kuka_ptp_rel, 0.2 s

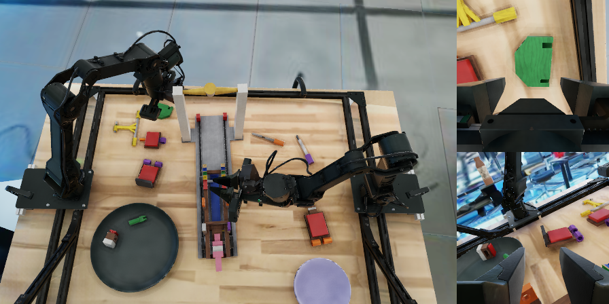R joints 9 106 41 57 21 23, -17 20 152, 20 97 -15, 89 -25 -37, 27. L joints 56 117 86 -58 0 66, 294 212 53, 0 -1 -100, 96 -27 0, 72. Camera -307 -1 1037, 40 -1 -92, 1 -100 2

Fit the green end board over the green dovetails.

R: PTP_REL {A1 0.61, A2 0.77, A3 0.85, A4 -0.33, A5 4.17, A6 2.27}
R: GRIP(27.9)
L: GRIP(72.3)
